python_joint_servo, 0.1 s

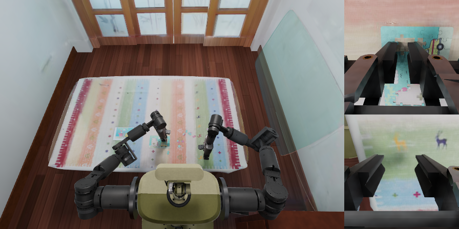R joints -27 77 28 -98 65 113 -14, 330 -182 88, 0 0 -100, 100 -6 0, 40. L joints -134 -103 146 -70 -34 97 31, 466 95 25, 0 -13 -99, -100 2 0, 13. Camera -114 6 1331, 52 3 -86, 2 -100 -2
right.servo_j([-0.467, 1.344, 0.490, -1.704, 1.134, 1.967, -0.240])
right.gripper.move(0.040)
left.servo_j([-2.339, -1.791, 2.555, -1.213, -0.598, 1.700, 0.543])
left.gripper.move(0.013)

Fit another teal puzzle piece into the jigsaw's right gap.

right.gripper.move(0.042)
left.servo_j([-2.338, -1.794, 2.559, -1.203, -0.595, 1.690, 0.549])
